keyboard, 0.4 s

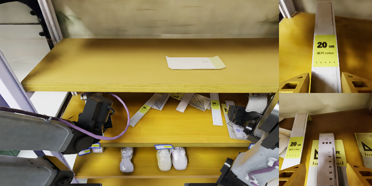R 381 459 431, 16 43 89, 98 1 -18, 45. L -163 464 424, -16 48 86, 98 -2 19, 34. Camera 526, -1 65 76, 100 1 0

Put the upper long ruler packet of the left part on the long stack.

L> a1 f10 k1 x7
